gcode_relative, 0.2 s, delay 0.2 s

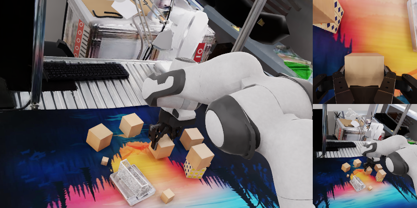R 651 -76 56, -16 -1 -99, -11 99 1, 57. Camera -23 490 822, 67 -48 -57, -38 -88 29

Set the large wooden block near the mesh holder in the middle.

G91 G1 X0.1 Y0.6 Z-6.3 A0.0 B0.0 C0.0 S16.5
